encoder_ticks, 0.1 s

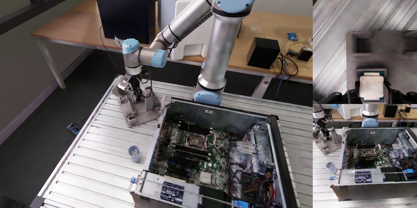R joints -3 -89 138 -139 -90 -40, 113 -371 31, 0 1 -100, 79 61 0, 43. Camera 766 -83 725, -66 -18 -73, -26 97 0
2014,1038,3617,467,1022,1595,43

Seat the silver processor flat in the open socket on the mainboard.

2014,1011,3605,505,1022,1601,32
